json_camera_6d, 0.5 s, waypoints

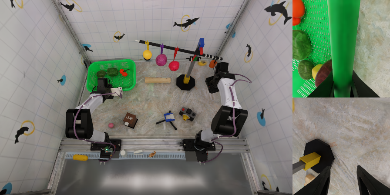R 426 -73 921, 15 10 98, 30 95 -14, 37. L -260 -54 1023, 4 -18 98, 8 98 18, 13. Camera 945, -4 -50 -87
{"right": {"position": [0.426, -0.073, 0.921], "rotation": [0.944, -0.312, -0.109, 0.296, 0.945, -0.137], "gripper": 0.037}, "left": {"position": [-0.260, -0.054, 1.023], "rotation": [0.996, -0.070, -0.050, 0.078, 0.981, 0.176], "gripper": 0.013}}

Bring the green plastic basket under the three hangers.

{"right": {"position": [0.426, -0.073, 0.920], "rotation": [0.943, -0.313, -0.110, 0.298, 0.945, -0.137], "gripper": 0.036}, "left": {"position": [-0.264, -0.057, 1.022], "rotation": [0.997, -0.070, -0.025, 0.074, 0.980, 0.187], "gripper": 0.000}}
